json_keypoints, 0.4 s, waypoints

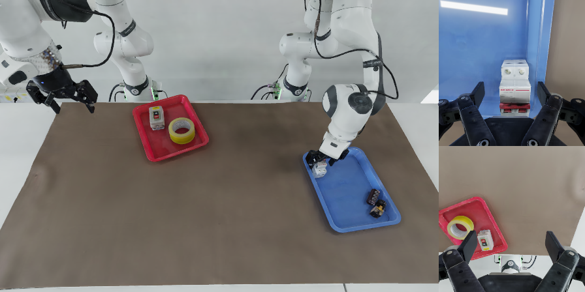R 541 -403 365, -8 0 -100, 4 -100 0, 89. L 525 397 45, -1 2 -100, 13 -99 -2, 79. Camera 1043 -24 889, -59 3 -81, 2 100 2
{"right": {"points": [550.6, -402.9, 484.9, 538.9, -348.9, 365.3, 542.8, -457.6, 365.3]}, "left": {"points": [526.8, 394.9, 165.1, 531.9, 347.9, 44.4, 519.0, 445.5, 46.0]}}

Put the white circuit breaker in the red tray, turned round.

{"left": {"points": [520.4, 393.8, 169.0, 521.5, 382.1, 49.0, 518.3, 406.4, 49.1]}}
